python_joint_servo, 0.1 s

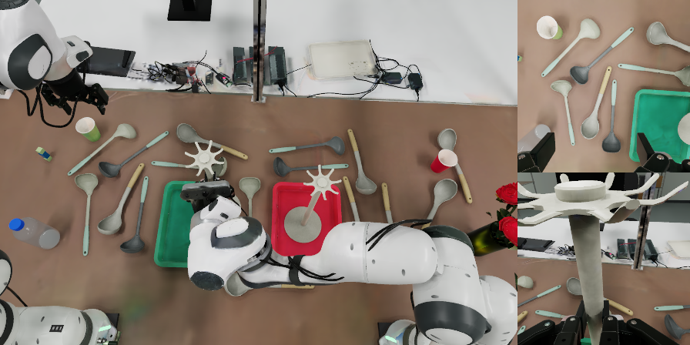R joints 38 25 39 -96 -86 115 105, 415 122 377, 88 11 -47, 14 -99 2, 20. L joints 2 2 -11 -89 1 89 -11, 559 473 465, -2 2 -100, 8 -100 -2, 87. Camera 25 -16 1267, 42 0 -91, 4 -100 2
right.servo_j([0.658, 0.438, 0.677, -1.668, -1.500, 2.001, 1.832])
right.gripper.move(0.020)
left.servo_j([0.042, 0.027, -0.187, -1.545, 0.025, 1.555, -0.198])
left.gripper.move(0.087)

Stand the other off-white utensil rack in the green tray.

right.servo_j([0.765, 0.600, 0.672, -1.482, -1.566, 1.988, 1.793])
right.gripper.move(0.000)
